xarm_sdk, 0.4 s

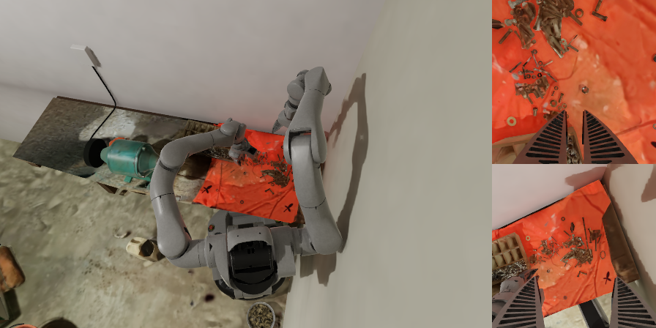R 484 -213 357, 1 6 -100, -67 -74 -5, 119. L 537 -6 82, 5 -4 -100, -81 58 -7, 26. Camera -183 12 1418, 47 -3 -88, -10 -99 -2
right.set_servo_cartesian([484.1, -212.7, 357.0, -177.1, 1.7, -41.7])
right.set_gripper_position(840)
left.set_servo_cartesian([537.4, -6.5, 82.1, -176.3, 0.1, -125.4])
left.set_gripper_position(183)

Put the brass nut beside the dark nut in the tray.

left.set_servo_cartesian([504.2, -21.5, 47.1, -180.0, -0.1, -128.4])
left.set_gripper_position(180)
